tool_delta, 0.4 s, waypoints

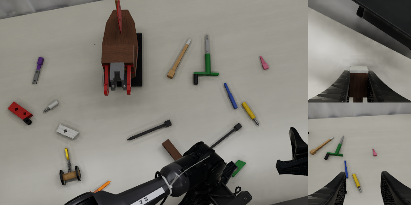R 298 654 166, -11 48 87, 99 -1 13, 40. L 136 865 60, 18 96 -21, -79 1 -61, 20. Camera 904, 0 94 33, 100 0 0

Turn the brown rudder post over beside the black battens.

R500500500500500500499 L496504507498498500488
